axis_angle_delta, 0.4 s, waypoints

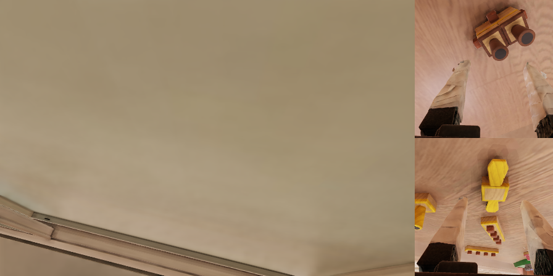R 9 -626 53, 22 26 -94, -77 63 0, 50. L -12 562 110, 3 -23 -97, -42 -89 19, 48. Camera 521 97 952, -45 -9 -89, -19 98 0

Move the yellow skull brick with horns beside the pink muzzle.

right position: 0.1 0.2 -0.1; rotation: -0.93 -0.31 0.20 0.2; gripper: 4.9
left position: -0.2 -0.2 0.6; rotation: 0.16 -0.17 -0.97 26.3; gripper: 5.0
